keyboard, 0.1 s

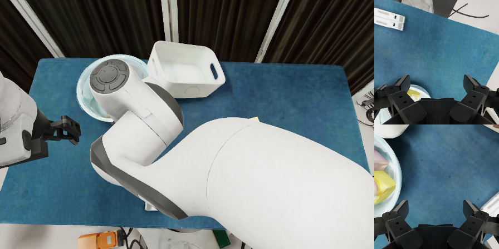R -116 695 270, 3 100 9, 68 5 -73, 85. L -290 561 182, 1 100 0, -97 1 -26, 85. Camera 859, 1 92 38, 100 -1 0

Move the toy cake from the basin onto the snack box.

R> a8 w11 q4 L> a3 w2 e4
